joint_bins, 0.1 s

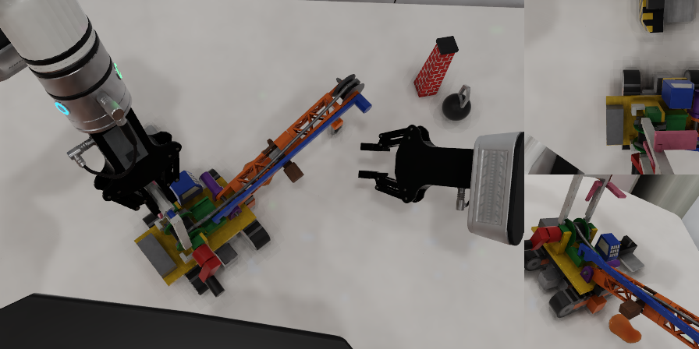R joints 25 66 31 71 -15 36 -147, 365 -182 126, 37 71 -60, 90 -10 43, 27. L joints -68 -98 -74 -61 -78 105 95, 301 67 199, -27 -21 -94, 60 -80 0, 14. Camera 97 -34 756, 38 -2 -93, -4 -100 0

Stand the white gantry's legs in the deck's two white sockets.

128 128 128 128 128 128 128 111 129 127 129 129 129 127 129 0
